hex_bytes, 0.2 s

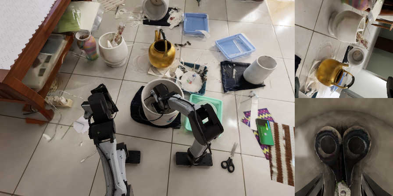R 61 922 431, -16 95 27, 86 0 51, 42. L -205 650 371, -16 46 87, -27 -87 41, 97. Camera 971, -1 88 47, 100 2 0

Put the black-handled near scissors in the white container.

82380378D806804801913800800800800800800000
